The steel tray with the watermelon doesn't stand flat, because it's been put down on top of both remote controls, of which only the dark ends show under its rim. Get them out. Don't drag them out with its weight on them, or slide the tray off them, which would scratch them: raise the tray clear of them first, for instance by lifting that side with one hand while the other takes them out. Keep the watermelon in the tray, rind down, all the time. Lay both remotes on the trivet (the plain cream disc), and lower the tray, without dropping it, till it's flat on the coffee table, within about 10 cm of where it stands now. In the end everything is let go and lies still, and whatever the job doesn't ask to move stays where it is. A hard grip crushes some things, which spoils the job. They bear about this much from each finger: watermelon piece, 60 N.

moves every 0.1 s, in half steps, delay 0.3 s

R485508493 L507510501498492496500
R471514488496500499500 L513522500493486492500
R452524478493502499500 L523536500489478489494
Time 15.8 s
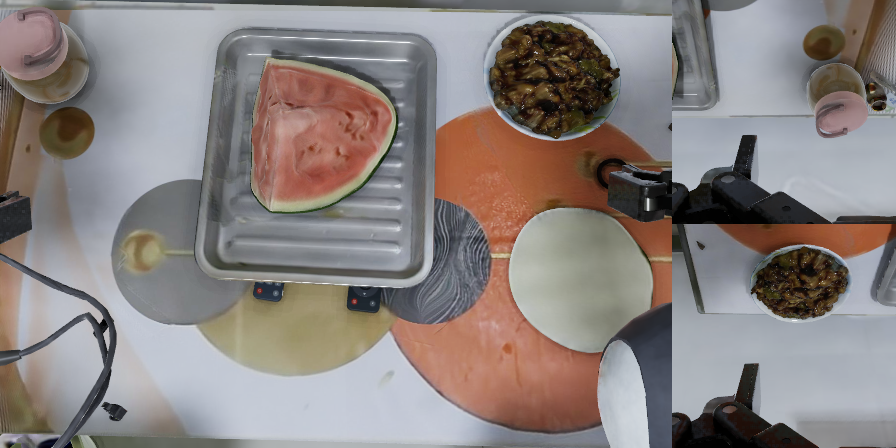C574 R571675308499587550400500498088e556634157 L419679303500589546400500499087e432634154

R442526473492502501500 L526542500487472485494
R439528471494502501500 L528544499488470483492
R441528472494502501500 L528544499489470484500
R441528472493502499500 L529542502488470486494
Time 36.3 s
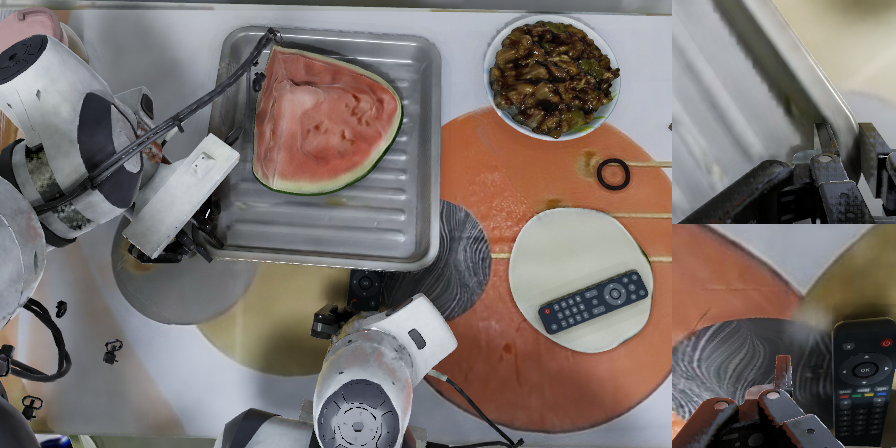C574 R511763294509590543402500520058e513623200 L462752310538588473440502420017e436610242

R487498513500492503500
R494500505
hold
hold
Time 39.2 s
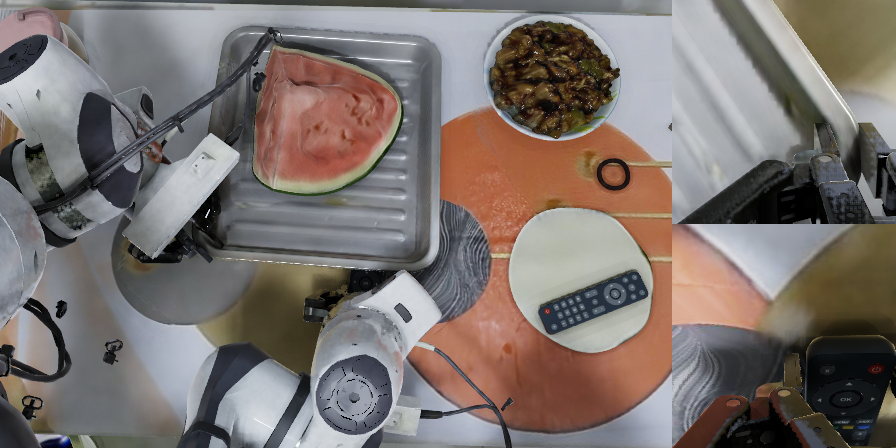C574 R509773302506590544401500512046e496643193 L462752310538588473440502420017e436610242

R501494488500504500460
R504488478500508500490
R513482467500520500490
R521482463500530500490
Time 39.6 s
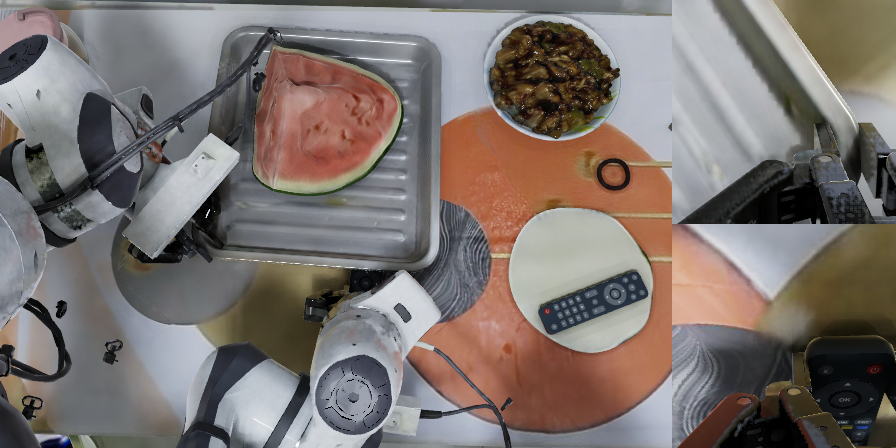C574 R509773302506590544401500513043e496641194 L462752310538588473440502420017e436610242

R530486465498534499490
R535488471498536499490
R552492472500540497490e518520405
R559490467502542497490e512542373
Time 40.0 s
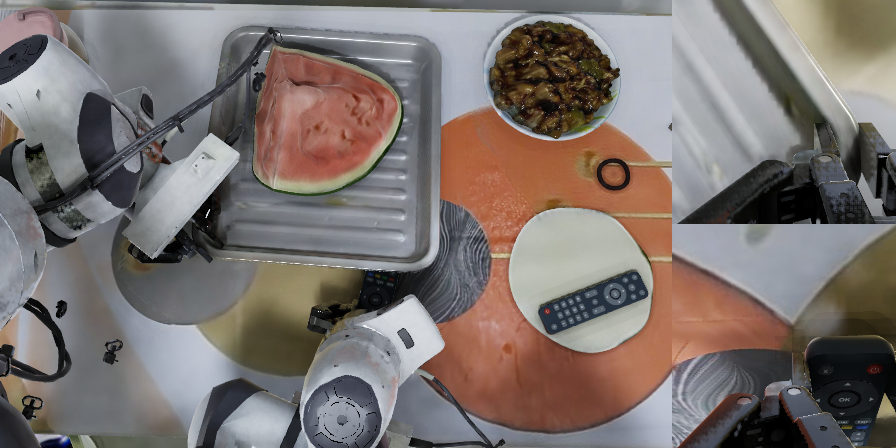C574 R511770295512590542404500528043e502633198 L462752310538588473440502420017e436610242

R562486472502540497490e513540391
R561488484500536500490
R562490492497536500490 L500506500
R562490492500536500490 L500510497503500500490
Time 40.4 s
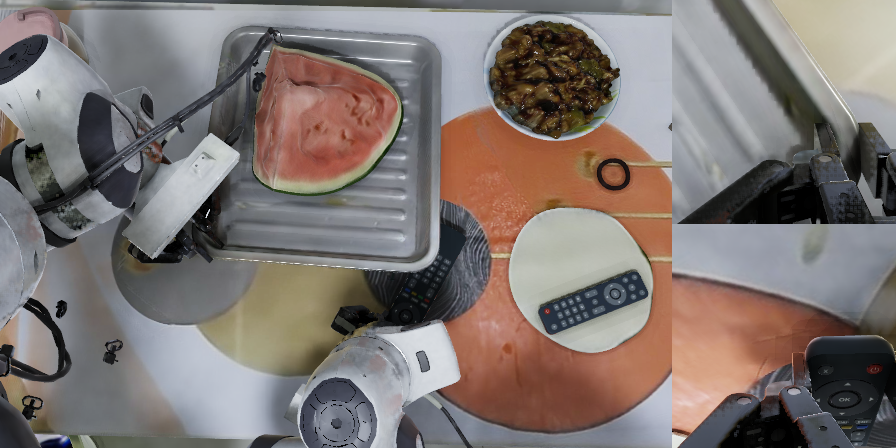C574 R523768289525589537417500556043e507633188 L462752310538588473440502420017e436610242

R561490494501536498490 L499522494507500501490
R562490498501534498490e486532476 L499528492510500500490
R563492513498530499490e467530507 L499530492510500500490
R559494528500528500490 L499530492511500499490
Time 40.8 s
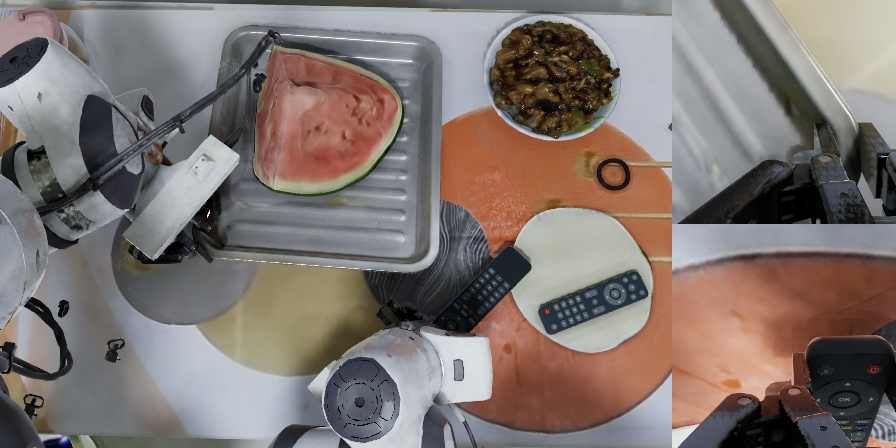C574 R535767287533590529435500576043e506637183 L462754310538589475440504420017e436611243

R551496542500522500490 L499530492511500499490
R546498548499518502490 L501532493513500500490
R542498553500514500490 L501530493512500501490
R539500551500510500490 L499528494510500500490
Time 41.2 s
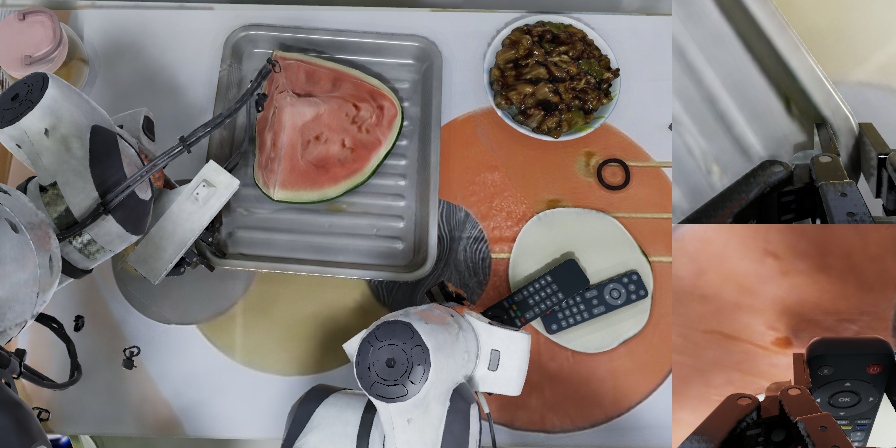C574 R547765290539590522451500587043e501641185 L462759309539590481440509421017e437611243

R523500533e472526536 L499518494
R519504525500504500490e476526527 L498516496506500499490
R517506521501506498490 L498516496
R520508526501506498490 L498518496507500501490
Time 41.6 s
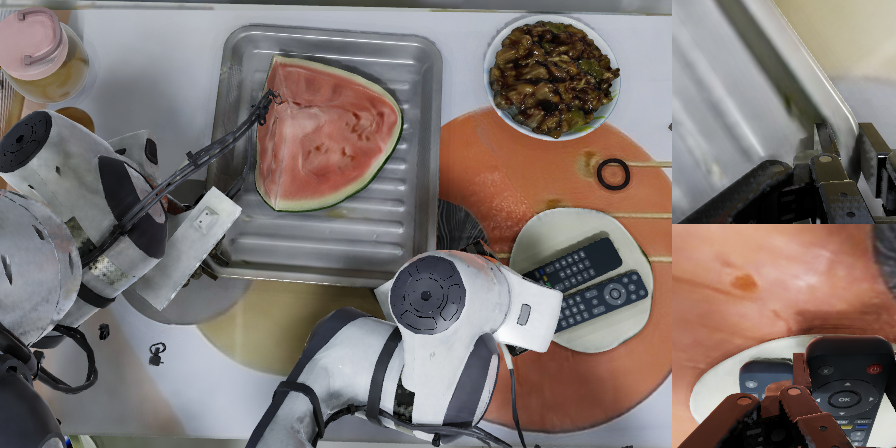C574 R555765300540590517460500591043e493643201 L462765308539591488440515421017e438612246

R516512522 L497512498
R509514515 L497508498
R505514506 L497506498503500500490
R504510505 L497508498
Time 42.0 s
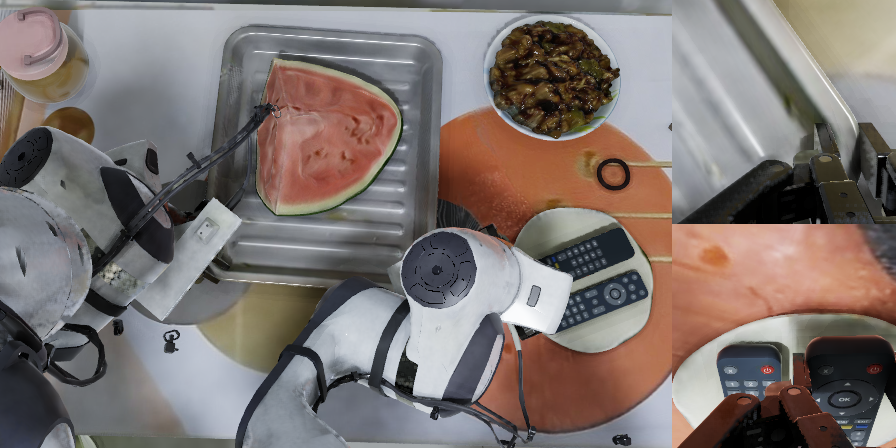C574 R559767305541590516463500593043e489647207 L462768308539592491440518422017e438613248

R507510508 L497508498
R508512509 L497504498503500502490
R505512509 L497506498
R505508506 L497504498
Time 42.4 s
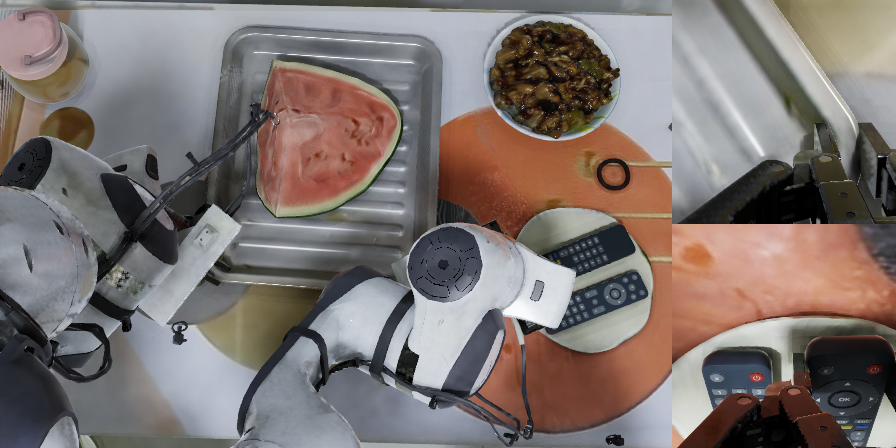C574 R560769306541590516463500593043e488648212 L462770308540592493440520422017e438613249

L497504498
Re493512492 L497504498
Re493512492 L497504498
L497504498
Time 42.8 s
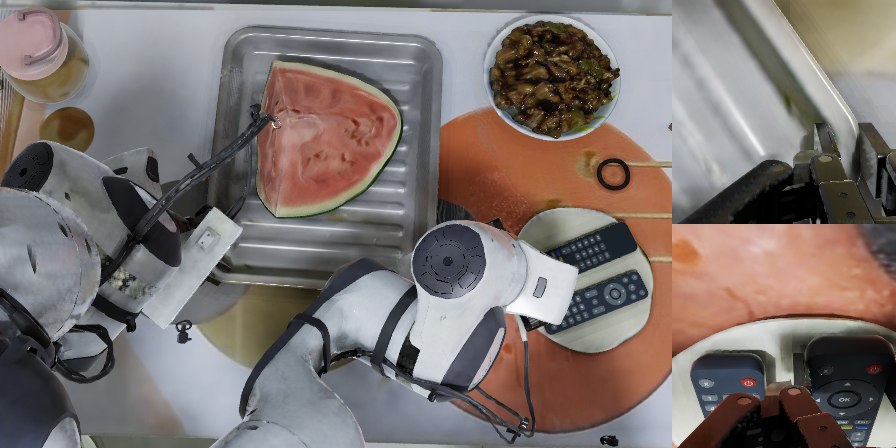C574 R561771307541590516463500593043e487650215 L462770308539592494440520422017e439613249

L497504498
L497504498
L497504498
L497504498
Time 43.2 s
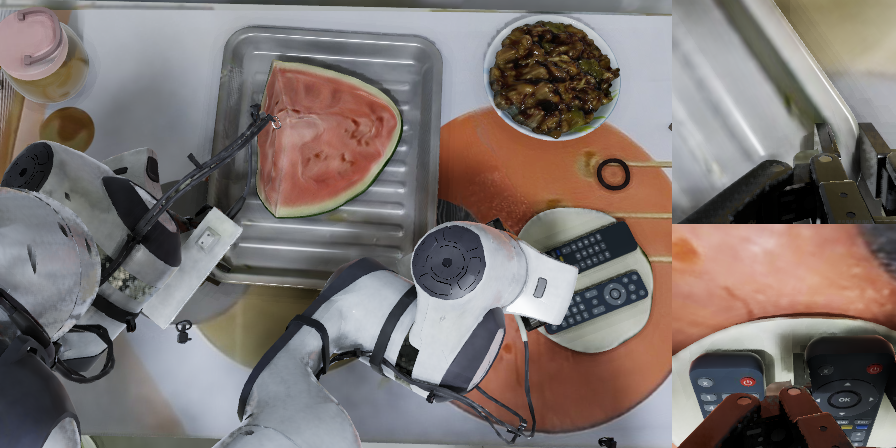C574 R562771307541590517463500593043e486651215 L462770308539592494440520422017e439613249

L497504498
L497504498
L497504498
L497504498
L497504498
R498500499499502502514 L497504498500500500514
R498500499499502502511 L497504498500500500510
R498500499498500499511 L497504498500500500510
R500496503501498498505
hold
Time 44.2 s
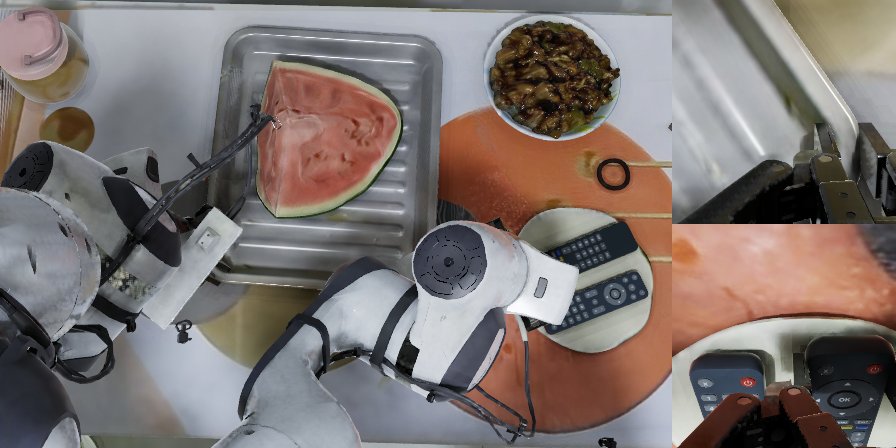C574 R561772307541590516463500593045e486651215 L462770308539592494440521423021e439613249

hold
hold
hold
hold
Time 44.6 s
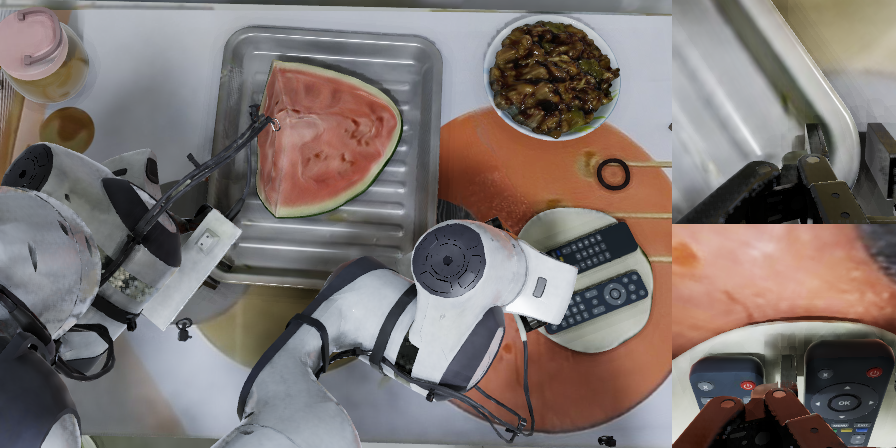C574 R561771307541590516463500593054e486651215 L462771307539592494440520422027e438613249

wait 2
R500484500 L494486501
R500470500 L489472501
R498448496 L482450501
R495438494 L480440500
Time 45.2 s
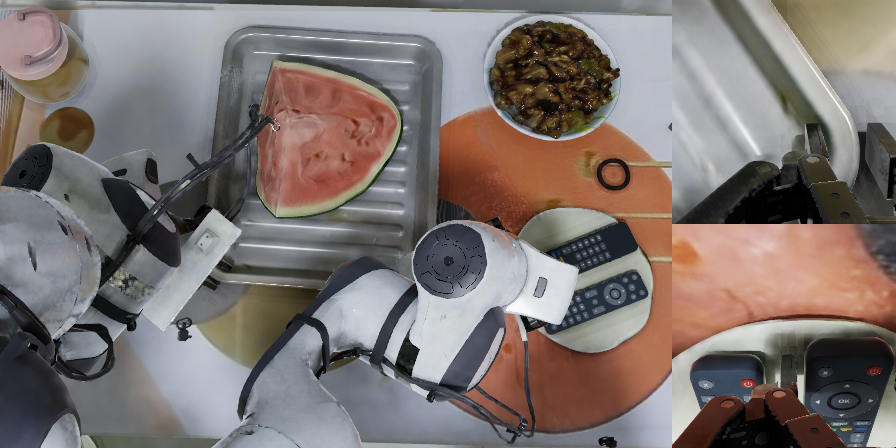C574 R561771308541590517463500593054e487650214 L461770307539592494440521422027e438613248

R487432490 L483436499
R482434491e515510418 L487436497
R486446492e507522432 L490450497
R491458493 L491460498
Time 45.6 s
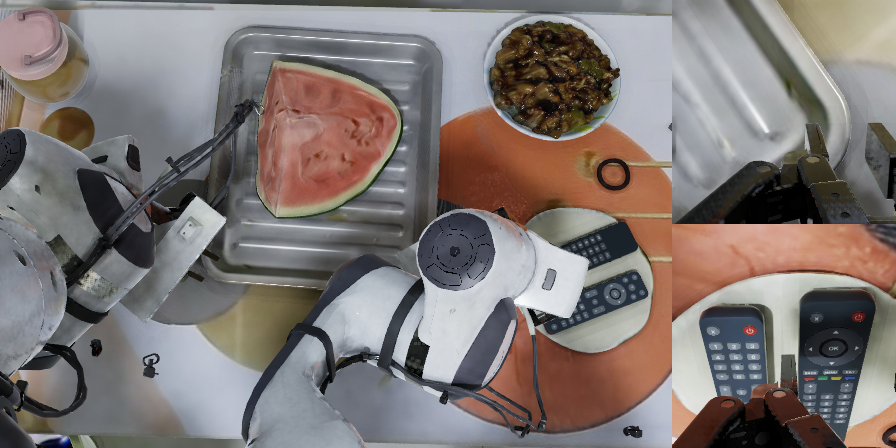C574 R561760307540590517463499593054e489647206 L458760308540592495441521422027e436610239

R498480496 L494484498
R502490501 L497496500
hold
hold
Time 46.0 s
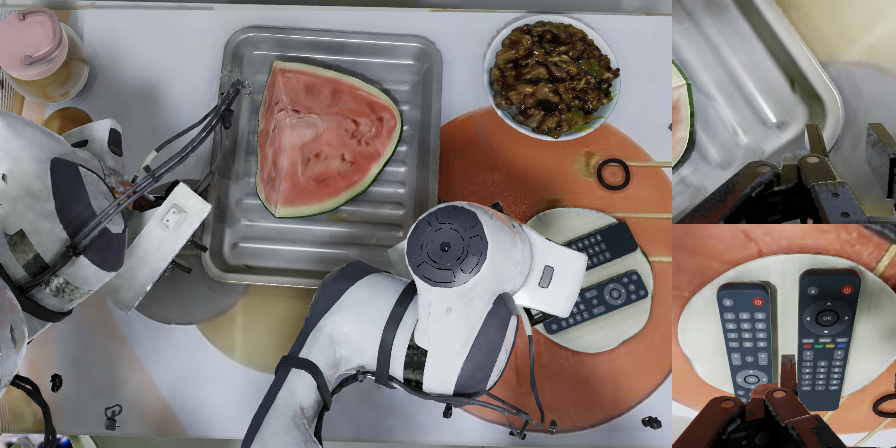C574 R558751306540590517463500593054e492649193 L457750308540592495441521422027e435607229

hold
hold
hold
hold
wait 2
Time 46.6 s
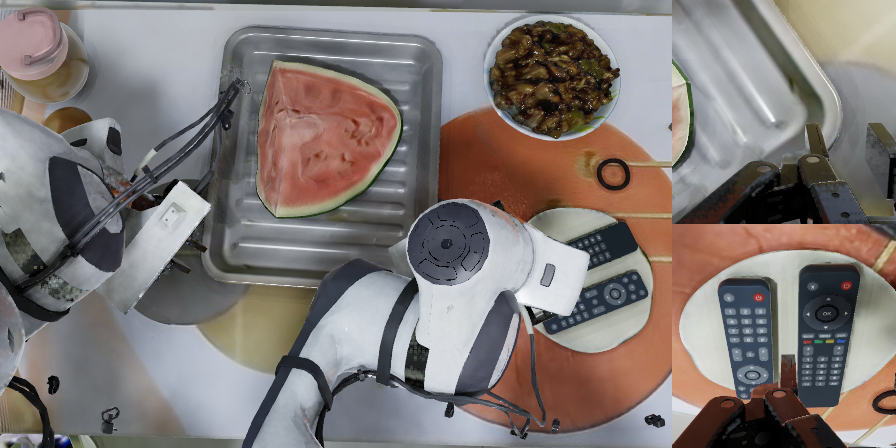C574 R558750306540590516463500593054e492648193 L456750308539592494440521422027e435607228

hold
hold
hold
hold
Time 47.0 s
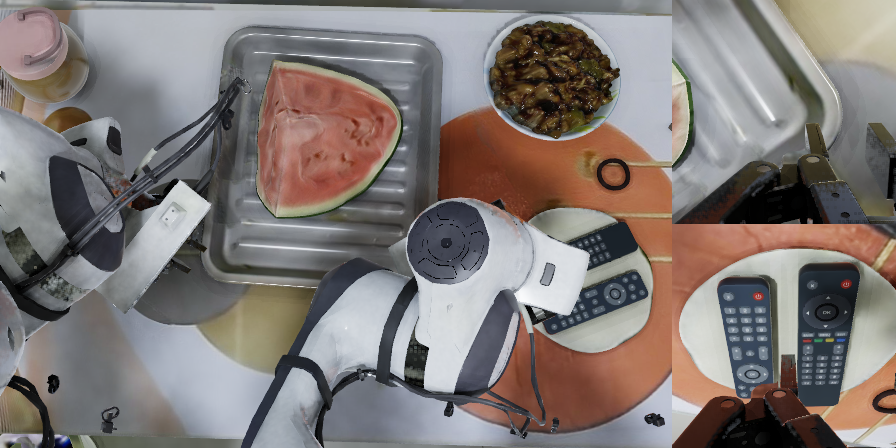C574 R558750306541590516463500593054e492649193 L456750308539592494440521422027e435607228

hold
hold
hold
hold
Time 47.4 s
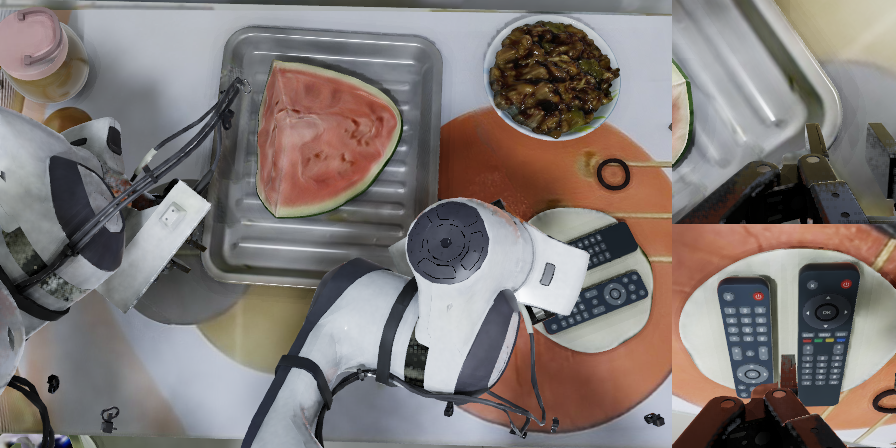C574 R558750306541590516463500593054e492649193 L456750308539592494440520422027e435607228

hold
hold
hold
hold
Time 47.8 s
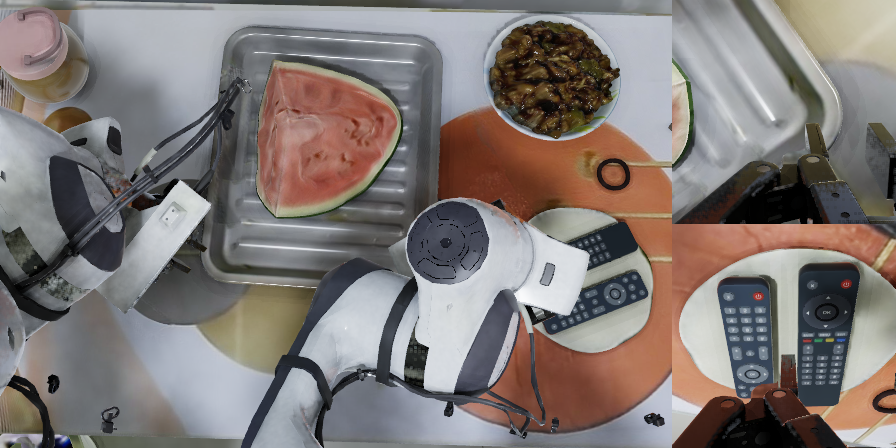C574 R558750306541590516463500593054e492649193 L456750308539592494440520422027e435607228

done
